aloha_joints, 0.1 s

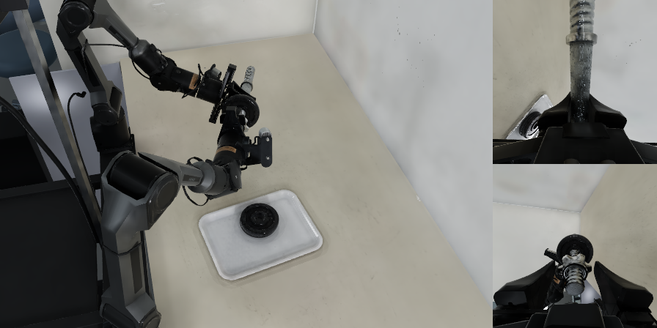R joints 42 100 -48 -41 -44 114, 291 82 222, 35 91 -22, -3 -23 -97, 69. L joints -12 81 -20 16 -40 -111, 346 191 191, 88 -36 -32, 37 7 93, 22. Camera 98 -745 994, 17 66 -73, 97 -25 0
[-0.202, 1.413, -0.345, 0.279, -0.692, -1.944, 0.22, 0.738, 1.739, -0.844, -0.711, -0.759, 1.994, 0.69]

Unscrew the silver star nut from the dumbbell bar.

[-0.202, 1.413, -0.345, 0.279, -0.692, -1.944, 0.00, 0.737, 1.740, -0.843, -0.713, -0.762, 1.962, 0.66]
